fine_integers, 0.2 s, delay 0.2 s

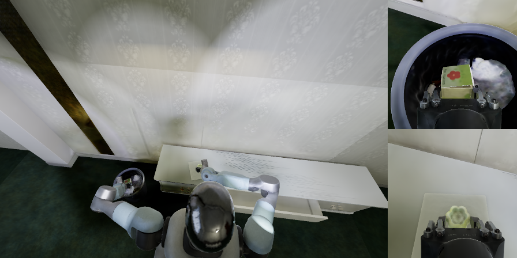R 520 18 336, 54 17 -82, 31 -95 0, 50. L 389 654 92, 43 18 -88, 39 -92 0, 57. Camera -76 48 1556, 63 4 -77, 10 -99 3
51976,1797,33555,-28770,-4555,-9046,5010,38879,65409,9174,-29002,-5799,-7171,5717

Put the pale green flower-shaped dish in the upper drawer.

51974,1803,33561,-28779,-4530,-9031,3177,38918,65560,8332,-28967,-5776,-7190,5186
